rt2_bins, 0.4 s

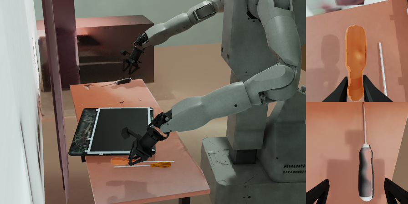R 621 -511 86, 49 30 -82, 47 -88 -4, 74. L 609 518 67, 60 -6 -79, -6 -100 3, 20. Base. Camera 606 1826 877, -6 -92 -39, -100 6 0

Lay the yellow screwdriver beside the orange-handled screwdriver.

0 127 122 129 125 127 129 44 128 135 126 132 127 129 255 128 128 128
